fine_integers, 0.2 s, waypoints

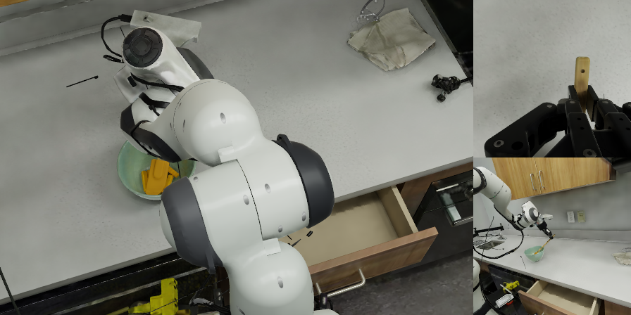R 599 236 332, 43 -4 -90, -13 -99 -1, 14. Camera -255 37 1564, 48 4 -87, 8 -100 0
59936,23628,33192,30412,-2032,6990,1358

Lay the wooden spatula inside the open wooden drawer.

60599,23560,33942,30297,-1990,6938,26
